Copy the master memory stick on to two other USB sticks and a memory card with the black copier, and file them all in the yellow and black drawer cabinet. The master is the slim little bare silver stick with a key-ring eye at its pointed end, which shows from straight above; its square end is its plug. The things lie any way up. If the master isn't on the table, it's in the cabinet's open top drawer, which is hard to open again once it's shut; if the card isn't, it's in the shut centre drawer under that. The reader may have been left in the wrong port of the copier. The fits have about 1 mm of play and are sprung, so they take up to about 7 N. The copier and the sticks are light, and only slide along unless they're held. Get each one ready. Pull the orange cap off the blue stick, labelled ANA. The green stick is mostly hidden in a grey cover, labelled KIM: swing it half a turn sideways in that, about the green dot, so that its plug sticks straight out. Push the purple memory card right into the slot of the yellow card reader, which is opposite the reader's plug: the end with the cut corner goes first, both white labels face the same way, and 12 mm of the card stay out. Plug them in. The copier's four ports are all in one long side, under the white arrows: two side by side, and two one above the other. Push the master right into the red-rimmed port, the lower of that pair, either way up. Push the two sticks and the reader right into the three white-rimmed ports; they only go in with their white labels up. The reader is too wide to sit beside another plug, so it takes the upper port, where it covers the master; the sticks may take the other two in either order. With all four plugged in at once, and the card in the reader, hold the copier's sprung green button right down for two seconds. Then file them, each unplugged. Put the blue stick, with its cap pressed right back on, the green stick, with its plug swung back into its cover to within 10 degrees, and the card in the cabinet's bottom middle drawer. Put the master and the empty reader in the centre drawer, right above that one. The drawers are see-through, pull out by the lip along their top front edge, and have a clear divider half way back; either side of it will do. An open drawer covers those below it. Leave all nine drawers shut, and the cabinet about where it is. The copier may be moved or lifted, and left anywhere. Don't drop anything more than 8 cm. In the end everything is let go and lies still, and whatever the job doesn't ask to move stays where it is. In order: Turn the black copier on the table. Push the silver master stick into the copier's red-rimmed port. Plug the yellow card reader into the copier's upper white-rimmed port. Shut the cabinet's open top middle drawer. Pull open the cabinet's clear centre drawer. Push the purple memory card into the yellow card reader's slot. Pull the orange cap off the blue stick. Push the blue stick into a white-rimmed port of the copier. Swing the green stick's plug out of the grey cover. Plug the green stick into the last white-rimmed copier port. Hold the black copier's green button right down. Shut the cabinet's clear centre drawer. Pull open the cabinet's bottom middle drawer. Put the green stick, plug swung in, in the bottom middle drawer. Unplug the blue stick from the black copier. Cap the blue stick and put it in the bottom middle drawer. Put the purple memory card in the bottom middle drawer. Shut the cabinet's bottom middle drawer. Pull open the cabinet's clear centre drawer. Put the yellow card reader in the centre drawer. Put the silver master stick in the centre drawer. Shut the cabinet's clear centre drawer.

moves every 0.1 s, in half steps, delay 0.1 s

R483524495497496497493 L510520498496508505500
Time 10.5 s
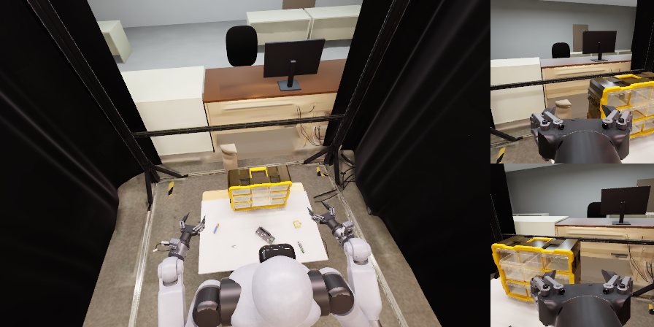C551 R589759382462528588592504538090e619767230 L432754367520525595598497480090e432766211

R465548490493490495493 L518540492492516510500
R453562487492488494494e538460487 L521554491489518511500e442442483
R473542491494494498500e541458491 L511538494491512507500e448446485
R470546488493492497492 L514542493491512507500
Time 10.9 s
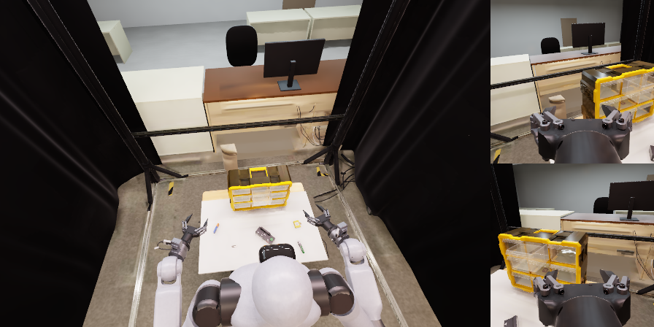C551 R582767381458532585590503543083e623763229 L435761366528532591595502470090e425759209

R466556488492490494492 L518546492492516510500
R458566487492488494494 L522554490489518511500e449452503
R473542491495494496500e530472506 L511536494491512507500e458458502
R473542491493494495492e537470511 L514538493491512507489
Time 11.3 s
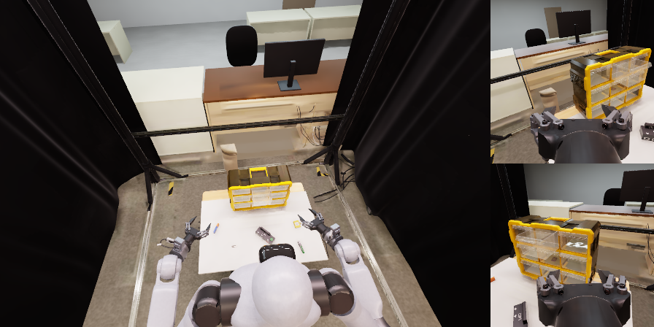C551 R576776379455537581587501548076e627759229 L439768365534538586592506461090e418752209

R462554487492490494492 L518546492490516509489
R456564486492488494494 L522554490489520511492
R473540493494492498500 L513534495492512508500e467468512
R474540494495494496492e524488521 L513536495492510508491e465468516
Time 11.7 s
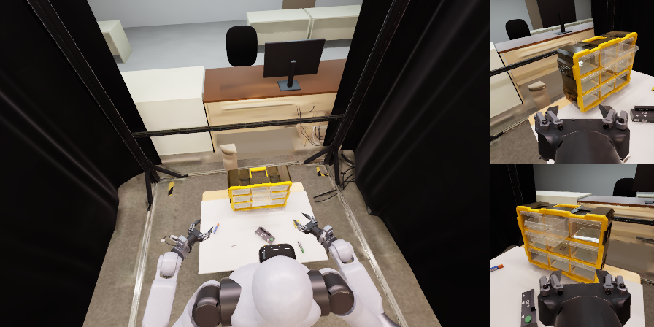C551 R568787376450543576584501554068e633756233 L442777363541546579586509450080e410746213

R464550492493492495492e527488529 L519544491492516510491
R454562485492488494494 L522554490489520511493
R474540494495492496500 L511536494491512507500
R474540494495492496492 L513534495492512508490
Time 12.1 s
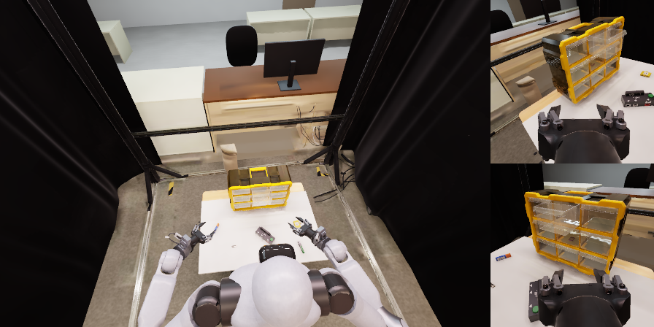C551 R561796374448547571581501559060e636755238 L446785362546553571580511441072e403740217

R466550493494490493492 L518544492492516510491
R458562487492490494494 L522552490489520511493
R473540493495494496500e514498530 L513532495492512508500
R473540493495492496492e515498532 L513532495492512508491
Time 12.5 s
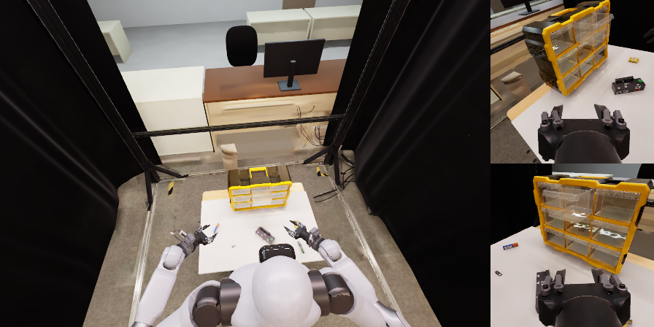C551 R555805373445552566577500564052e638757243 L450793360549559564573512432063e397736223

R465550490493490495492 L518544492492516510491
R458562487492490494494 L521552491489520511494
R473540493495494496500 L513534495492512508500
R473540493495492496492 L511532494492512508491
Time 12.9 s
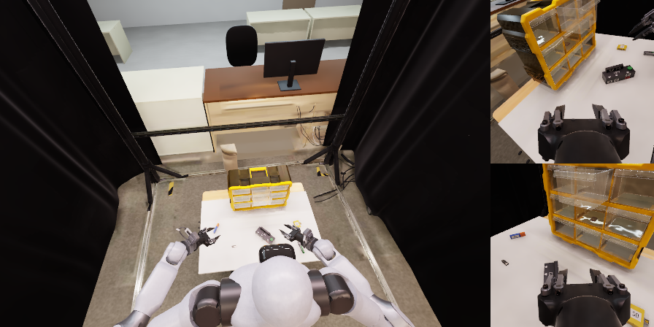C551 R548814370443556560573500568045e639758249 L453800359552566555564512424055e392732231

R466552493493490495492e501514539 L518544492492516510491
R459562489492490494494e497520544 L518552492491518511493
R475540492493494495500 L511534494492512508500
R473538493495494496492 L511532494492512508490e486488544
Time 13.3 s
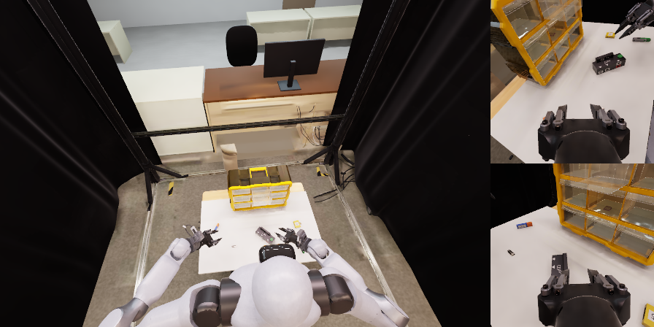C551 R542823368442561554569501573037e638762255 L457809357553572545555511418047e387728241

R464550492494490493492 L518542494491516511491
R458562487492488494494 L519552491488520512493
R474538496495494496500 L514530497493512506500
R492516499 L518536499492512508491
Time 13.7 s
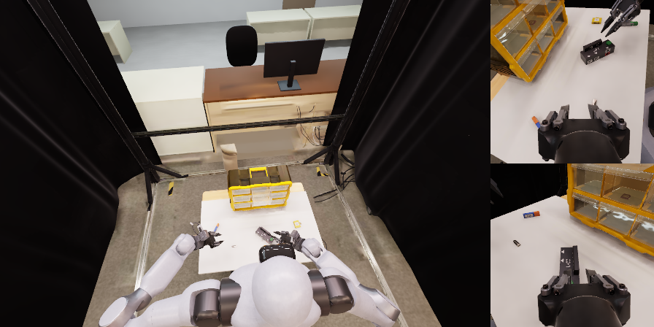C551 R535833366441565548564502577029e636766260 L461817356552578534545509411038e386732249

Re512490514 L523556492488522512491
Re515486517 L526544496491518507494
L520542500492516510495
L518548494491518511500
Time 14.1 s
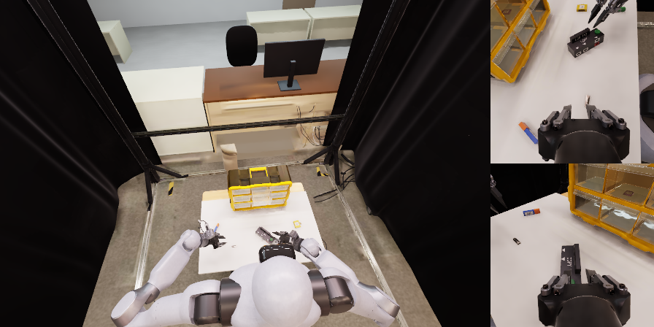C551 R534834366441565547564502577029e636766263 L465826354549584523533506406029e389742256

L525546493490516509500
L512526498495508507500
Re512488514 L511520500496508505500
Re514488514 L508524497496510505500
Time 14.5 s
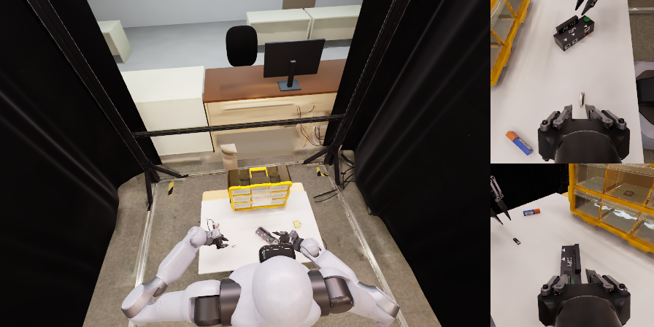C551 R534834366441565547564502577029e637765263 L468834353545588513522503403027e393749263

L510524498494508504500
L507520499496506505500
L506516500497506503500
L505514498497506503500
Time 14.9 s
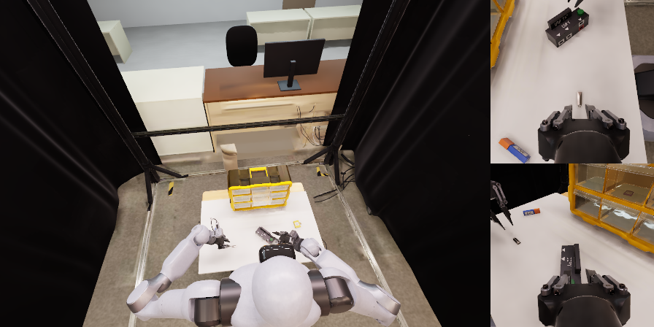C551 R535834366441566547564502577029e638764264 L470838352544590508517500402027e394752266

Re512488514 L504514500497504503500
Re513486516 L505514498497504503500
L503512497498504504500
L503506499
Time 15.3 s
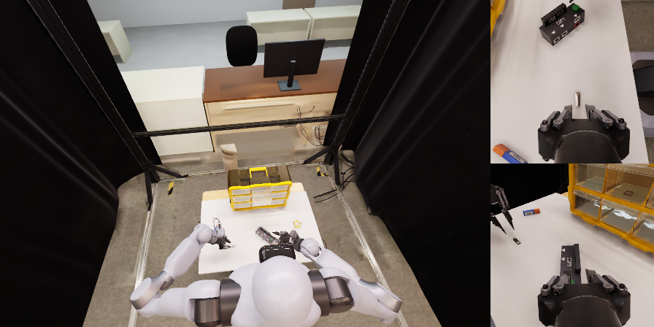C551 R535834366441566547564502577029e639763266 L471840352542591505514499401027e396753269

hold
hold
hold
hold
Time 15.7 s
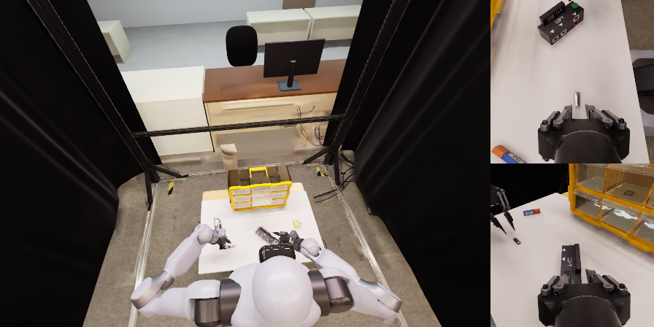C551 R534834366441566547564502577029e639763266 L471841351542591504514499401027e396754269

hold
hold
R491508507500498500500
R483512515
R482514516500498500500
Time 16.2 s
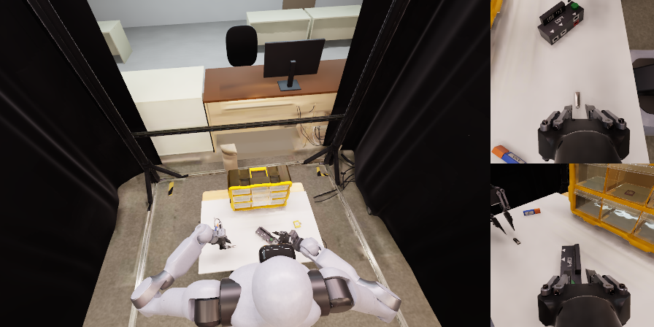C551 R533834367441565547563502577029e639764267 L471841351541591504513499401027e396754269

R485512511
R491510507500498500500
R491508505500498500491e502498516
R492510508500500500491e501498518
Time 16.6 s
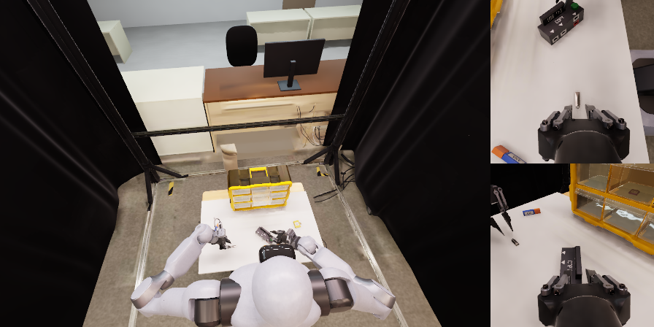C551 R530837370440565546562502578026e636766270 L471841351541591504513499401027e396754269

R493510506500500500493
R491510505
R491508505
R497504503500500500487
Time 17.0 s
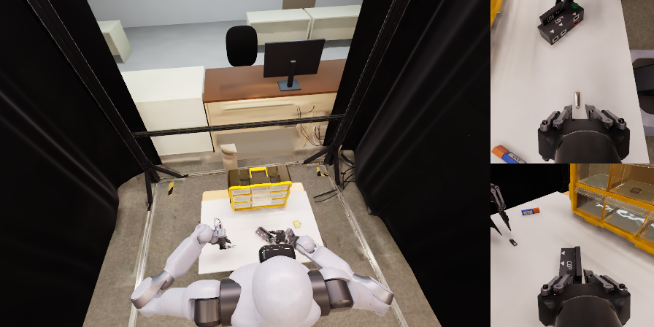C551 R529838371440565546562502578020e636767272 L471841351541591504513499401027e396754269

R499502502500500500487
R500500500500500500492
R500500500500500500495
R498500499500500500495
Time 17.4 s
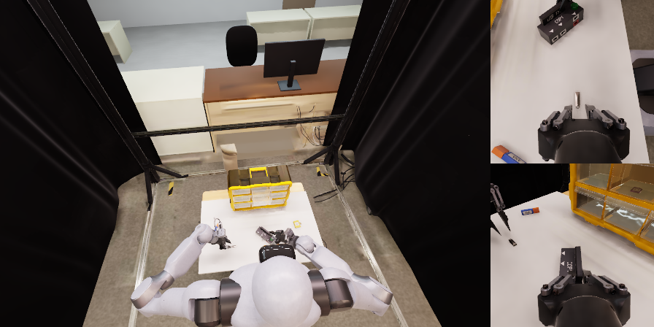C551 R529839371440565546562502578013e636767273 L471841351541591504513499401027e396754269

R498500499500500500494
hold
hold
hold
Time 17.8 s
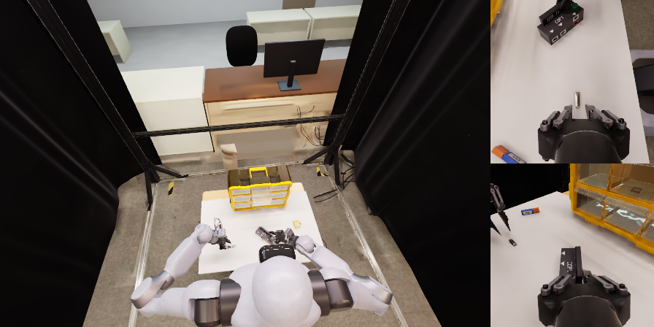C551 R529839371440565546562502578013e636767273 L471841351541591504513499401027e396754269

hold
R495478502500492500490
R488458504500486500490
R478462510502474501490
R468480509502466501490
R474498515503464499490
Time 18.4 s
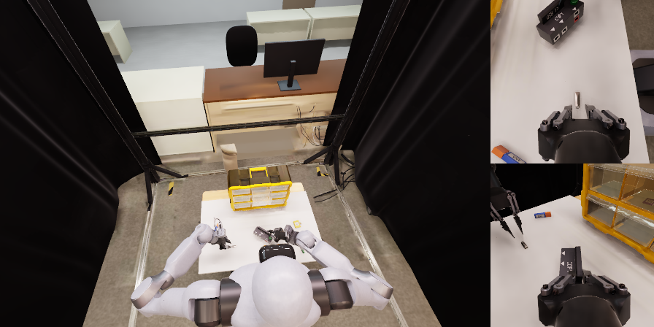C551 R524833371432565535548503588013e637766281 L471841351541591504513499401027e396754269

R472500515503462499490
R472500515501462498490
R471500512500464500490
R469500511502464501490
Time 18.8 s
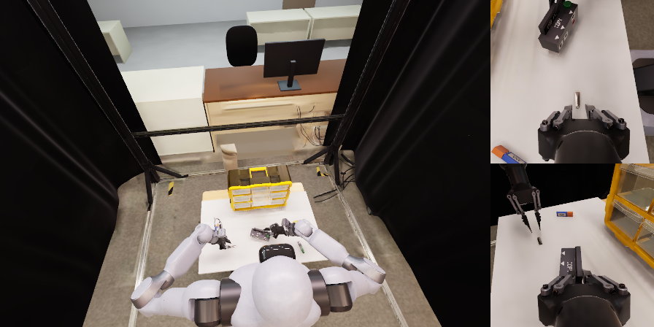C551 R519833371426565517524503597013e634765293 L471841351541591504513499401027e396754269

R470502509501462498490
R470502509501464498490
R475504513502470501490
R485506509500482500490
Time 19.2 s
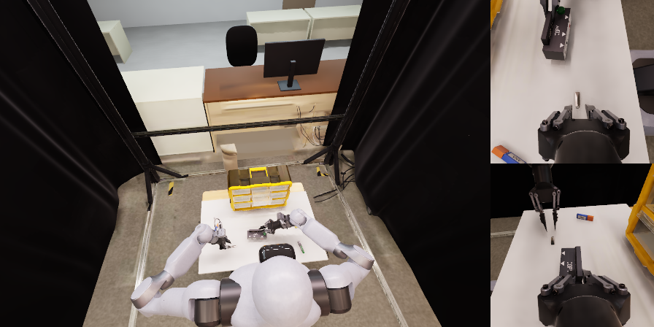C551 R512833372424565497498502600013e628766307 L471841351541591504513499401027e396754269

R497512507500494500490
R498514504
R500518500500498500490
R498516499
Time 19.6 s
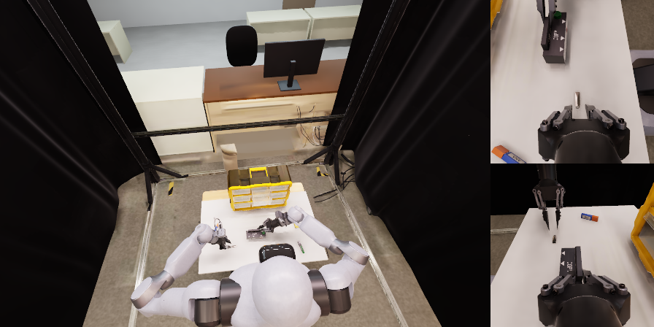C551 R511835373424565493492502600013e624766311 L471841351541591504513499401027e396754269

R498516499498498499490
R497510501
R499506502
R501504503
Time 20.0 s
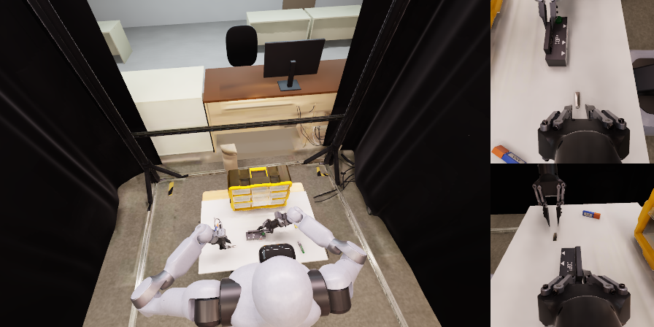C551 R510838372424565492491503600013e623767311 L471841351541591504513499401027e396754269

hold
hold
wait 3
L504514502
L507522503
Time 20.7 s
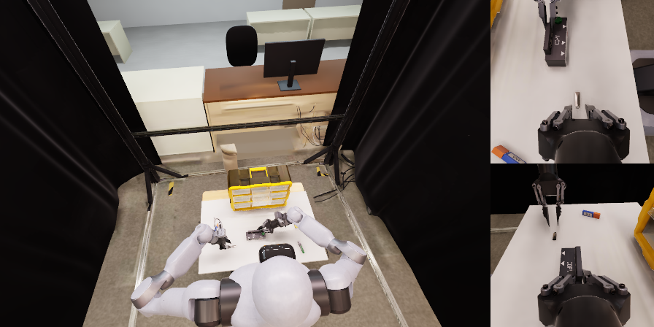C551 R510838373424565492491502600013e623767312 L471841352541591504513499401027e396754269

L507526503
L503518503
L504514502498500499493
L506512502500500500493
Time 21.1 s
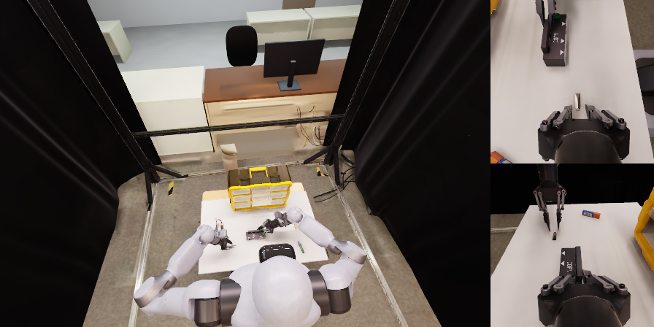C551 R511838373424565492491502600013e623767312 L473845352542591504513498401025e398757270

L506514502500500500495
L504510502
L500508500
L497506501
